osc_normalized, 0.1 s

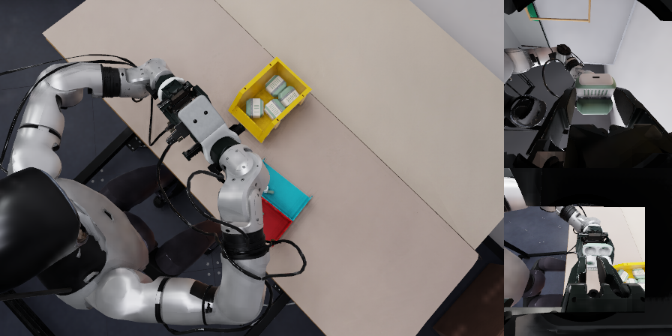R 273 20 240, 0 80 -59, 100 0 -1, 15. L 284 34 208, 0 -94 34, 100 -1 -2, 53. Camera 232 -182 838, 10 13 -99, 75 -66 -1

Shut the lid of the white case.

[0.018, 0.024, 0.004, -0.095, 0.007, -0.020, 0.84, 0.006, 0.012, -0.009, 0.092, -0.004, -0.019, 0.70]
